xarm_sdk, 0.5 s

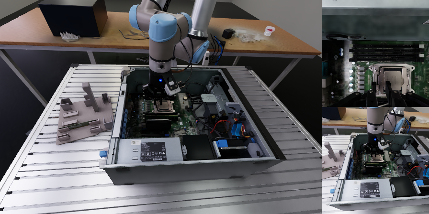R 319 -62 68, 0 0 -100, 1 100 0, 22. Camera 732 -108 506, -65 10 -75, 7 100 7
arm.set_servo_cartesian([319.2, -61.8, 68.4, 179.8, -0.3, 179.4])
arm.set_gripper_position(210)

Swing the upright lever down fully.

arm.set_servo_cartesian([320.2, -63.9, 74.4, 179.9, -0.1, 179.5])
arm.set_gripper_position(214)
